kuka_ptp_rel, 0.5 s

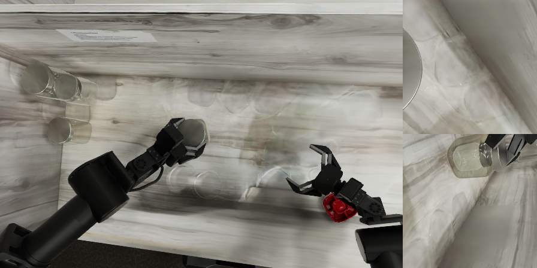R joints 33 -27 7 -100 -9 -14 44, 266 -135 98, 48 82 -31, 85 -52 -5, 107. L joints 17 56 -22 -132 38 41 2, 323 157 131, 51 -49 -71, -69 -72 0, 85. Camera 312 30 842, 1 14 -99, 7 -99 -14

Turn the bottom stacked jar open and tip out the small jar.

R: PTP_REL {A1 -13.12, A2 4.20, A3 8.73, A4 15.65, A5 2.21, A6 -10.28, A7 9.16}
L: PTP_REL {A1 -9.17, A2 -0.42, A3 -11.05, A4 0.63, A5 -9.08, A6 0.22, A7 -11.18}
L: GRIP(43.5)
